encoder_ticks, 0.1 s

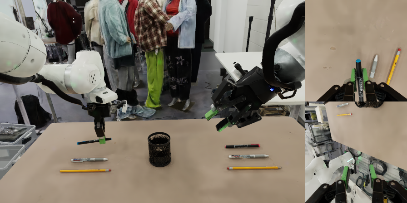R joints 3 -36 5 -148 55 109 -12, 350 -179 261, -1 74 -67, 0 -67 -74, 36. L joints -45 21 28 -106 -14 119 67, 565 202 62, -11 -2 -99, -97 -21 11, 10. Camera -140 -56 555, 90 6 -43, 4 -100 -6
2081,1634,2110,365,2669,3286,1913,36,1541,2286,2366,840,1886,3397,2816,10

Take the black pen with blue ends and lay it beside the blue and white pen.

2081,1634,2110,365,2669,3286,1913,36,1546,2281,2359,790,1904,3491,2905,0
